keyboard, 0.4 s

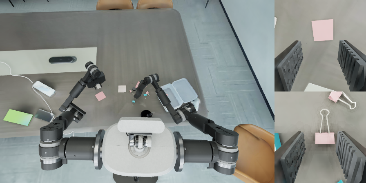R 16 1308 652, -27 96 9, 34 1 94, 34. L -291 1154 633, 0 100 0, -87 0 -50, 40. Camera 1345, 2 89 46, 100 -2 0

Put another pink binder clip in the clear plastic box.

R> a4 f19 s1 x1 L> x1
